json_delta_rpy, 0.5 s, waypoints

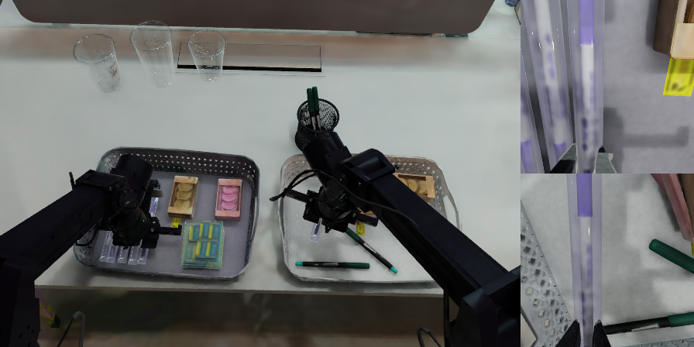R 358 -108 90, 15 10 -98, -27 -95 -13, 8. L 329 237 19, 6 -1 -100, -4 -100 1, 15. Camera 16 5 870, 49 0 -87, 3 -100 1

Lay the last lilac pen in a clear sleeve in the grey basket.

{"right": {"position": {"x": -18.4, "y": 10.5, "z": 68.6}, "rotation": {"roll": -2.9, "pitch": 5.6, "yaw": -27.3}, "grip": 0.02}, "left": {"position": {"x": 0.0, "y": -0.2, "z": -0.1}}}
